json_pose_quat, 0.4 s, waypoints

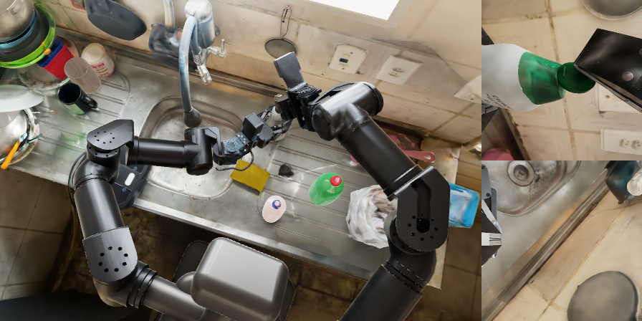R 555 69 277, 36 43 -83, 77 -64 0, 0. L 565 50 163, 87 -47 -17, -48 -88 -1, 48. Camera 124 5 1201, 24 10 -96, 38 -93 -1
{"right": {"position": [0.555, 0.069, 0.277], "rotation": [0.125, -0.867, -0.405, -0.263], "gripper": 0.000}, "left": {"position": [0.565, 0.050, 0.163], "rotation": [0.156, 0.743, -0.190, 0.623], "gripper": 0.048}}

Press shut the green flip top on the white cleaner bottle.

{"right": {"position": [0.567, 0.051, 0.276], "rotation": [0.121, -0.869, -0.402, -0.263]}, "left": {"rotation": [0.157, 0.742, -0.190, 0.623], "gripper": 0.005}}
